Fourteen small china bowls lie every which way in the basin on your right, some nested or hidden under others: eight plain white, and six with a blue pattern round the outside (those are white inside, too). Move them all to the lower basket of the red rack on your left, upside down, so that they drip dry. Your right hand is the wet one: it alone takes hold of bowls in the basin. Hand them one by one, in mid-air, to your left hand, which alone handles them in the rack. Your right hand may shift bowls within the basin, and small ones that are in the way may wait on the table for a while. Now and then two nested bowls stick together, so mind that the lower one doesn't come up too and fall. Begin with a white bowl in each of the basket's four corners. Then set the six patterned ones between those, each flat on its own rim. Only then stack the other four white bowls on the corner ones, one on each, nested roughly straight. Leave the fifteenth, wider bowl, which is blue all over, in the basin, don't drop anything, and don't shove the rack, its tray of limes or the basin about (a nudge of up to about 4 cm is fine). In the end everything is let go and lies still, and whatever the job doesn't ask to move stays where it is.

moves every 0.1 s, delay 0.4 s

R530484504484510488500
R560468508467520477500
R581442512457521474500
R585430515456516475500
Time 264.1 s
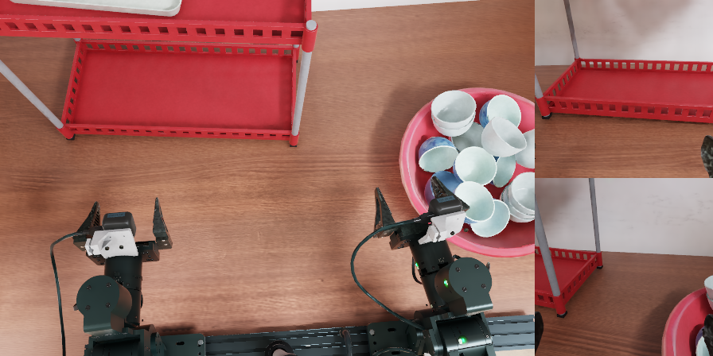C571 R556675312479507598598503520097 L438680307491513599600504509096

R580440515459510481500
R574450513463506485500
R557461509472503490500
R545468509479501495500
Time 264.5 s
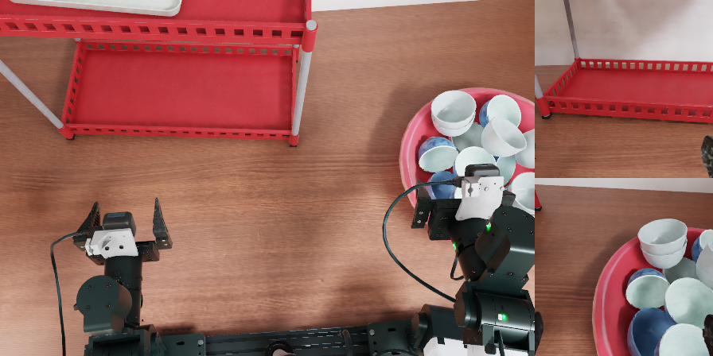C571 R577670313507555583600490498097 L438680307491513599600504509096

R526477505490499496500
R516484505498499496500
R506490501500499496500
R505491500501500497500
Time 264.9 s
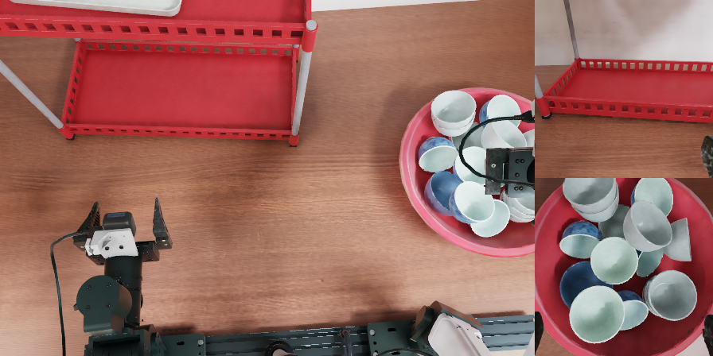C571 R598658316517587547598482496097 L438680307491513599600504509096

R505492501
R504492501
R504494501
R503497500
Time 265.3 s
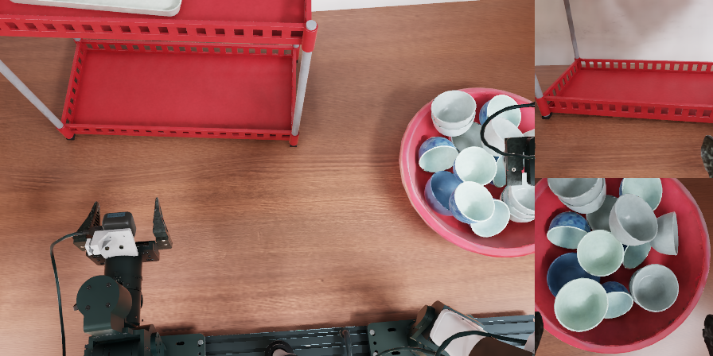C571 R602655317518589542598481499097 L438680307491513599600504509096

hold
hold
hold
hold
